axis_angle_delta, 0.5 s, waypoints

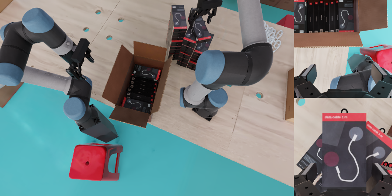R 400 -343 349, -24 -4 -97, -16 99 0, 85. L 104 255 436, -8 -25 -97, -94 34 -1, 85. Camera -308 15 1122, 35 -2 -94, -8 -100 -1

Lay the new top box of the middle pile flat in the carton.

right position: -0.3 -0.1 -2.6; rotation: 0.52 0.61 0.60 0.1; gripper: 8.2
left position: 0.0 0.0 0.0; gripper: 8.5
